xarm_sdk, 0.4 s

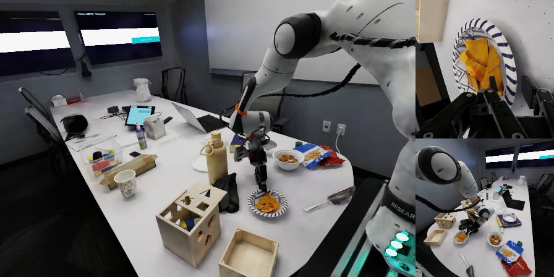R 408 -33 33, -58 52 -63, 50 -39 -77, 35. Camera 19 524 594, 72 -55 -42, -64 -76 -10
arm.set_servo_cartesian([407.7, -33.0, 32.5, -129.2, -1.6, 49.6])
arm.set_gripper_position(339)

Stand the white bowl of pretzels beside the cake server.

arm.set_servo_cartesian([443.6, -73.7, 53.5, -130.0, -2.1, 54.8])
arm.set_gripper_position(335)
